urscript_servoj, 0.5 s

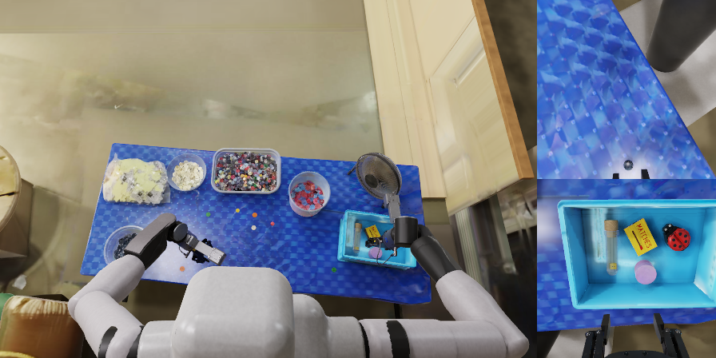R joints -8 72 -26 -98 111 50 -39, 264 -407 185, 0 1 -100, -18 -98 -1, 52. L joints -21 37 63 -64 26 -14 -54, 263 183 40, -18 -31 -93, -87 50 0, 26. Camera 58 -22 1419, 34 -2 -94, -2 -100 1
servoj([-0.1325, 1.2514, -0.4581, -1.7066, 1.9304, 0.8707, -0.6869]) # right
rq_move(68) # right
servoj([-0.3656, 0.6404, 1.0972, -1.1165, 0.4577, -0.2472, -0.9450]) # left
rq_move(160) # left

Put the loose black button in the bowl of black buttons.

servoj([-0.3651, 0.6068, 1.1093, -1.0720, 0.4741, -0.2558, -0.9219]) # left
rq_move(165) # left
